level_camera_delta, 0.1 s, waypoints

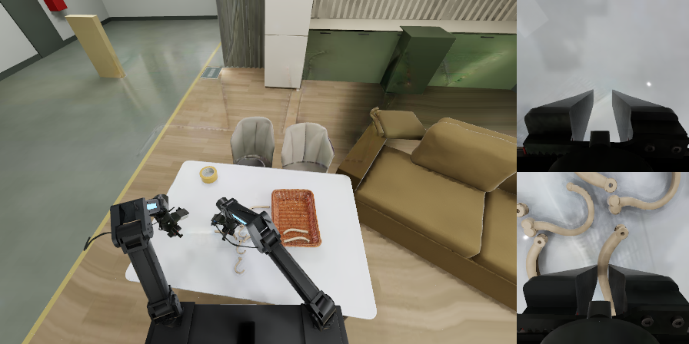R -162 1019 474, -14 99 -5, -35 -10 -93, 12. L -422 933 431, 0 100 -2, -78 1 63, 21. Camera 1052, -1 75 66, 100 1 0

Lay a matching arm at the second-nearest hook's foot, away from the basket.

R500505501500499500488 L500500500500499501501
